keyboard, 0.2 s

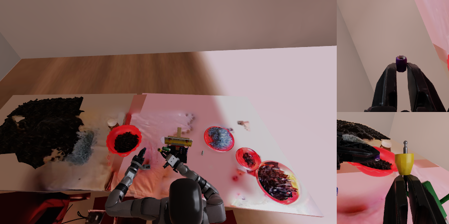R -34 884 432, -75 1 66, 63 -29 72, 4. L -148 911 463, 37 0 93, -43 89 17, 11. Camera 1077, 1 76 65, 100 -1 0

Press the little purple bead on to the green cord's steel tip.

R> x4 L> d15 r22 s5 i11 e4 j5 x11
